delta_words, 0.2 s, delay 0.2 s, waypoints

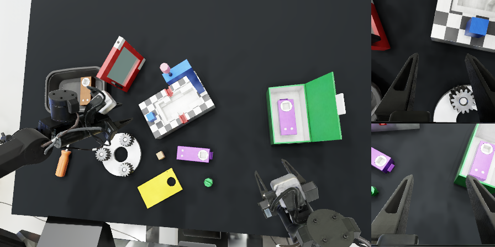R 61 554 -39, -34 58 74, 91 0 41, 55. L -325 631 110, 44 81 39, 63 3 -78, 49. Camera 730, -22 97 11, 98 22 0

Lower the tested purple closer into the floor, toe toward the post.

R right 0 tipaway 0 open 1 L right 107 down 7 near 68 tipaway 1 cw 29 tipright 3 close 1
